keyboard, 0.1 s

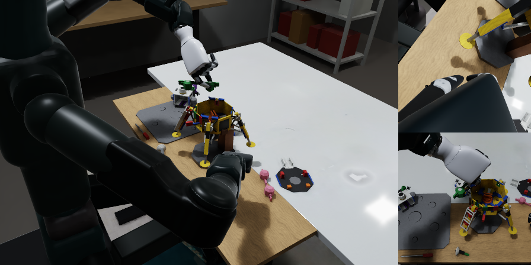R 66 664 723, -27 81 53, 51 -34 79, 3, tips -32 70 211, -23 93 204, -28 67 143, -46 80 131, -69 90 130. L 33 491 947, 48 87 -5, -13 1 -99, 27, tips 7 70 218, 1 117 214, 16 74 153, 34 84 140, 58 94 142. Camera 747, 0 58 81, 100 1 0

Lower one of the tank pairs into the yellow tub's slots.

R> x3 L> d9 f6 s12 i1 e2 x27
